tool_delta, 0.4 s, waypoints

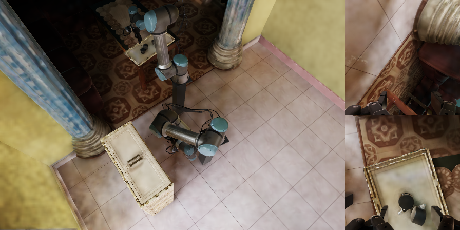R -308 1478 1517, 0 100 0, -45 0 89, 72. L -60 1822 741, -64 43 63, -64 -76 -13, 72. Camera 2162, 0 89 46, 100 0 0

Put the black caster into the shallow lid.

R501499495500500500501 L500500500500500500499
